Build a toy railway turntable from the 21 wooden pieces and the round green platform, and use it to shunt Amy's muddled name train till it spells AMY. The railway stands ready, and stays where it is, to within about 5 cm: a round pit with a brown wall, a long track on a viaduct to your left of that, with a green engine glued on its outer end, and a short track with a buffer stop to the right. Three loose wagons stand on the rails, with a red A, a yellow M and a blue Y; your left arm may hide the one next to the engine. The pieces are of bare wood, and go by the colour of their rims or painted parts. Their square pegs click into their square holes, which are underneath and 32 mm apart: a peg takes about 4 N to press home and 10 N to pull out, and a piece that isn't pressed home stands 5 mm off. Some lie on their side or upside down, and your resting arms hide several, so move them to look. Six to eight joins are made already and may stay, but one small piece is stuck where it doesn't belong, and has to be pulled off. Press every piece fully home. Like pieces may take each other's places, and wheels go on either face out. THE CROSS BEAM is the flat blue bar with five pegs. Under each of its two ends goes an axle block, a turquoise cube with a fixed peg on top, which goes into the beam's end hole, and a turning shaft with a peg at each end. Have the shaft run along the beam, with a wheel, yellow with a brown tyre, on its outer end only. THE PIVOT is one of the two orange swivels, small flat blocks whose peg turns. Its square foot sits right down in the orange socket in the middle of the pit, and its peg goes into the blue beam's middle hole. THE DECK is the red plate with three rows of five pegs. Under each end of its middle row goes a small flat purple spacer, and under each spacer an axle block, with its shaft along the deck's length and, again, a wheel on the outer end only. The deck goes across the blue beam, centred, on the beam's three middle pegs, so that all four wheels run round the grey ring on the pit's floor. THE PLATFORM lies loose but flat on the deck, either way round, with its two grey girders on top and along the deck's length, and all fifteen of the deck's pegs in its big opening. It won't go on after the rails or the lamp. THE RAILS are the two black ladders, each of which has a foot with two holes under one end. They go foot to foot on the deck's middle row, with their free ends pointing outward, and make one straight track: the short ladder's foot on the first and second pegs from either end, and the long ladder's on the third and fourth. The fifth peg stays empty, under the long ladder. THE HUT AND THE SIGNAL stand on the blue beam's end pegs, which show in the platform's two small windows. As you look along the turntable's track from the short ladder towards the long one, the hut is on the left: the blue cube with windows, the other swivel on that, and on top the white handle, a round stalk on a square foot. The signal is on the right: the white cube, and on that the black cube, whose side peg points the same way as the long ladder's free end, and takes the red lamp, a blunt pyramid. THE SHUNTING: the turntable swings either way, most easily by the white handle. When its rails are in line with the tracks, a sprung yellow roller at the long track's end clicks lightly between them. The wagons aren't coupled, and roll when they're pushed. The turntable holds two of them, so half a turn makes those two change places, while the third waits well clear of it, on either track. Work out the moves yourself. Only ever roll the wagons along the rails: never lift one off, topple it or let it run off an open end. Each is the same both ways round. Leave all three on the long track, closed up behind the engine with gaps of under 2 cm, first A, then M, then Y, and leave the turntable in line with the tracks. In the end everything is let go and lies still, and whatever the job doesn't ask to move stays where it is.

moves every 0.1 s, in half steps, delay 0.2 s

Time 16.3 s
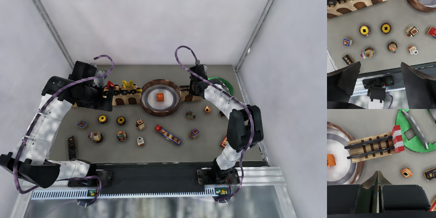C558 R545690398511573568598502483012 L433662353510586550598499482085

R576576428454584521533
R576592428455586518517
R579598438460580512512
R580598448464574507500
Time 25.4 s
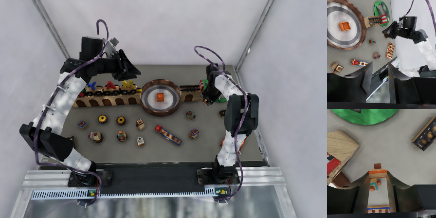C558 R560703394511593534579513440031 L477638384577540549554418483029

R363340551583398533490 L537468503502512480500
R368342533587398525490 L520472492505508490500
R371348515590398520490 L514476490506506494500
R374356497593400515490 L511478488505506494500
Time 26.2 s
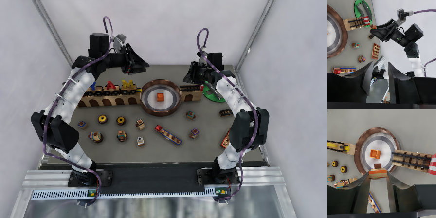C558 R527668402443550566582540541031 L483636388584532544543411483029

R387356439606416503490 L508484491503504497500
R399374437594428504490 L503486495
R411392436581438504490 L500488500
R443430451552460505490 L511498509502498499500
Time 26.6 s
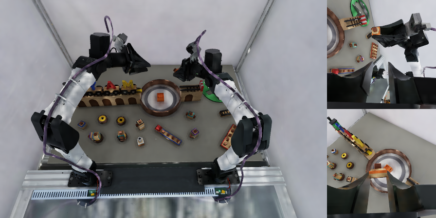C558 R512650396420523555559514580031 L484634387586530542541411481029

R468458466530478503490 L524508518
R487474477516488503490 L538520522
R492480480512492505490 L544532528497498503500
R492480480512492505490 L530536530495496504500
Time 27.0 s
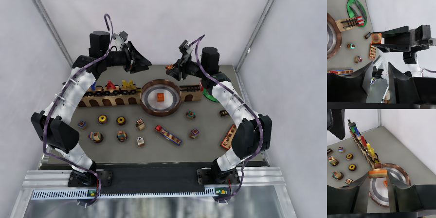C558 R506645393413515547547501588031 L487631386587527541538410478029

R492480480512492505490 L514534531495494506500
R492480480511492503490 L500526527495492506500
R492482480509492503490 L497520524497492505500
R492482481509494503490 L496520522497492505500
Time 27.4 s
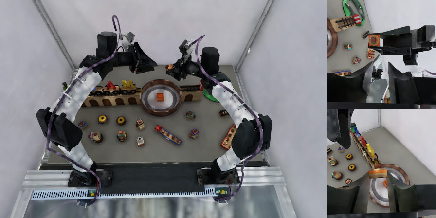C558 R506644393412514546547500588031 L492633387588527539538410478029

R494486487507496502490 L496526522495492506500
R496494495 L498524520495492504500
L498520513497494503500
R501506504 L498512507
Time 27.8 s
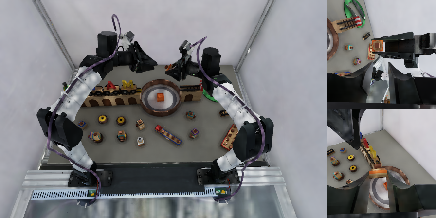C558 R505641390411510544544497590031 L492634389587528541539411479029

R501506502 L497506503
R501506502 L498506501
R501506502 L499504498
R501506502 L499504498
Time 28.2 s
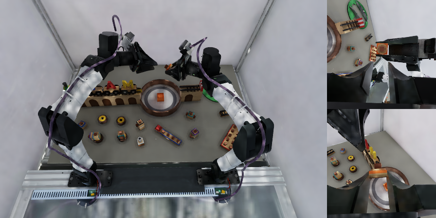C558 R505641390411510544544496590031 L491635390586529543540411480029

R501506502 L499504498
R501506502
R501506502
R501506502 L499496498
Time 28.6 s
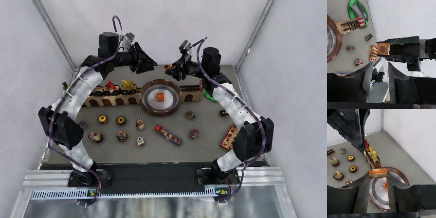C558 R505641390411510544544496590031 L491636390585530543541411480029

R501506502 L499496498
R501506502 L499496498
R501506502 L518498511497504497500
R501504502 L534502523494506494500
R501504502 L540502527494506494500
L548504525496506495500
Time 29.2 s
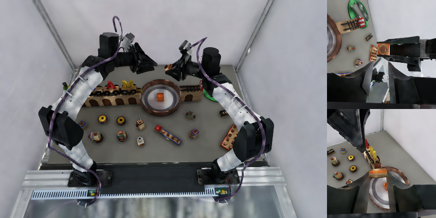C558 R505641390411511544544497590031 L492636392585530543540410481029

L547500515499506496500
L543490510505504496500
L531484507505502496500
L526490502506500498500
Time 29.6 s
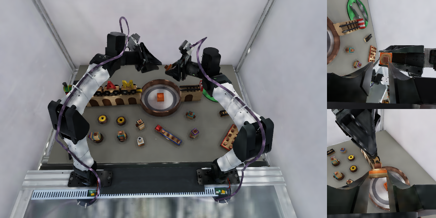C558 R505642390411511544544497590031 L498639395587530540539409484029

L523492501
L523494499
L524498497
L522502495502502499500
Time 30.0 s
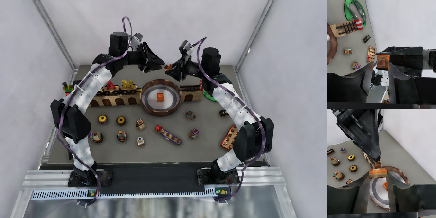C558 R505642390411511544544497590031 L500639395587529540538409482029

L523508493
L519510494
L515512495
L511508496
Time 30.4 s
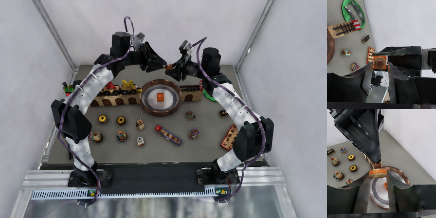C558 R505642390411511544544497590031 L502639395587528540538409481029

L508504500
L508504500
L508502498
L508502498
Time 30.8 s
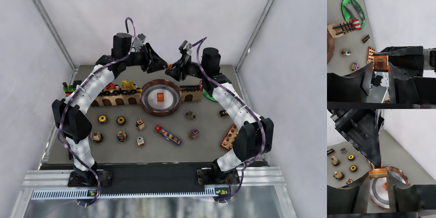C558 R505642390411511544544497590031 L503639395587528540538409481029

L506502498
L504502501
hold
hold
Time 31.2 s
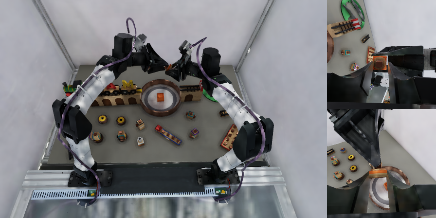C558 R505642390411511544544497590031 L504639394587528540538409481029

hold
L501502502498500501471
L500500500500500500471
L500498500500500500481
L500496500500500500488
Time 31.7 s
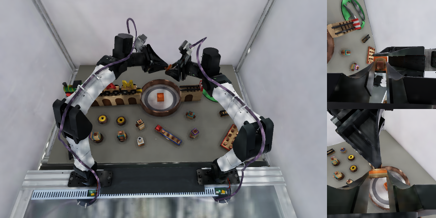C558 R505642390411511544544497590031 L504640394587529540538409482013

L500496500500500500488
L500496500500500500488
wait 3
L499496498
hold
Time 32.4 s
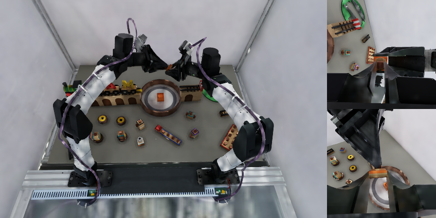C558 R505642390411511545544497590031 L504640395587529540538409482013

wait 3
R500500500500500500514
R500500500500500500513
R499502498500498500513
R498502494
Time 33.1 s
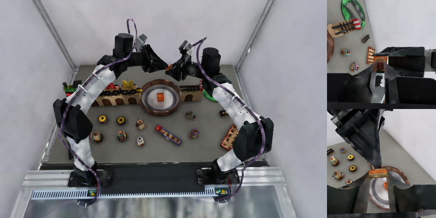C558 R505642390411511545544497589041 L504640395587529540538409482013

R523502480499494498500
R548500466499494498500
R578522467501496491500 L494512506497496505490
R598538472506498486500 L487524512497490511490
